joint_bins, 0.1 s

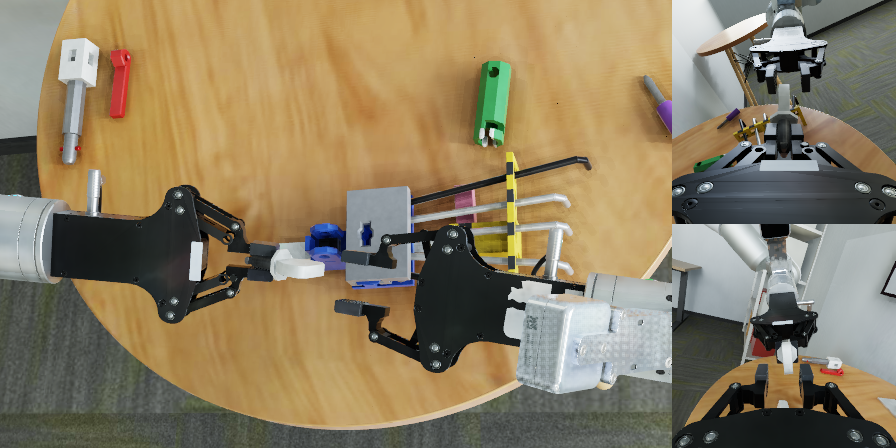R joints 38 30 -59 -52 43 -45 58, 445 -36 136, 13 99 1, 95 -13 28, 24. L joints -56 32 87 -47 -50 -48 -58, 461 42 129, -1 -97 -26, -93 10 -36, 9. Camera 309 -208 715, 28 31 -91, 10 -95 -29

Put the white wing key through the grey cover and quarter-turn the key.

128 128 128 128 128 128 128 85 129 123 126 135 120 127 118 0
